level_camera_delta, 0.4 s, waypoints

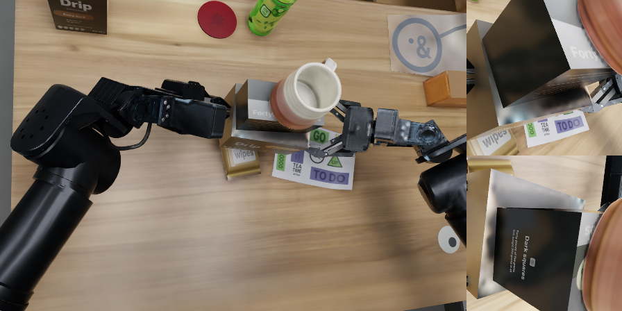R 343 645 194, -79 59 19, 8 -20 98, 74. L 171 641 209, 82 54 18, -7 41 -91, 4. Camera 762, 29 94 18, 96 -29 0

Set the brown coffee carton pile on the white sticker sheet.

R536496487500502500499 L553491487501506497499
